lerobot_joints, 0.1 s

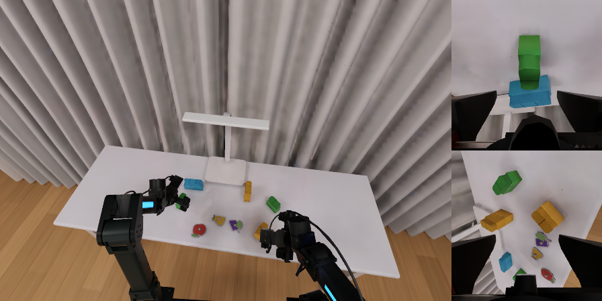R joints 17 53 26 -25 0 -75, 247 -172 169, 60 20 -78, -80 3 -61, 80. L joints 7 106 45 7 20 25, 402 249 82, 59 -27 -76, 41 91 -1, 80. Camera -80 12 983, 65 4 -76, 7 -100 1
{"right_j1.pos": 16.9, "right_j2.pos": 52.8, "right_j3.pos": 26.3, "right_j4.pos": -24.7, "right_j5.pos": 0.4, "right_j6.pos": -74.5, "right_grip.pos": 95, "left_j1.pos": 7.4, "left_j2.pos": 106.0, "left_j3.pos": 44.6, "left_j4.pos": 7.5, "left_j5.pos": 19.9, "left_j6.pos": 25.5, "left_grip.pos": 95}

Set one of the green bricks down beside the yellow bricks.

{"right_j1.pos": 16.9, "right_j2.pos": 52.8, "right_j3.pos": 26.3, "right_j4.pos": -24.7, "right_j5.pos": 0.4, "right_j6.pos": -74.5, "right_grip.pos": 95, "left_j1.pos": 7.2, "left_j2.pos": 105.8, "left_j3.pos": 44.4, "left_j4.pos": 8.2, "left_j5.pos": 18.7, "left_j6.pos": 24.8, "left_grip.pos": 96}
